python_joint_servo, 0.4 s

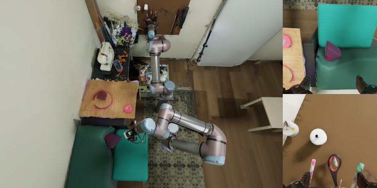R joints 5 -34 68 -215 -95 -202, 195 -1138 293, 0 -100 1, -93 0 38, 87. L joints 73 -125 112 -101 -80 -15, 374 281 404, 44 4 -90, -3 100 3, 87. Camera 284 394 1450, 1 -38 -93, -100 -2 0
right.servo_j([0.089, -0.592, 1.181, -3.757, -1.660, -3.522])
right.gripper.move(0.087)
left.servo_j([1.275, -2.185, 1.963, -1.767, -1.404, -0.270])
left.gripper.move(0.087)

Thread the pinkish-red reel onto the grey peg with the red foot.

right.servo_j([0.156, -0.709, 1.296, -3.673, -1.639, -3.514])
right.gripper.move(0.088)
left.gripper.move(0.088)
